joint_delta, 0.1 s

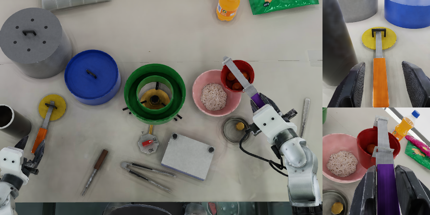R joints -17 -66 0 -8 34 15 28, 363 -219 162, 83 43 -35, 55 -67 50, 20. L joints 21 34 37 -4 -30 11 -40, 230 329 52, 92 -14 -36, -16 -99 -2, 39. Camera 93 -16 923, 29 3 -96, 10 -99 0

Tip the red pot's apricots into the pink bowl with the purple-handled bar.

R497496504497486494498480 L500500500500500500500501
